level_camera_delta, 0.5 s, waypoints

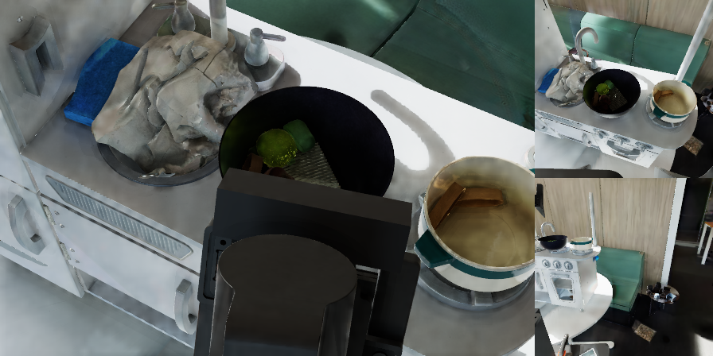R 24 513 223, 18 54 82, 97 1 -22, 66. Camera 761, 0 84 54, 100 0 0

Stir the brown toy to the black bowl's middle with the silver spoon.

R423591591501486500491
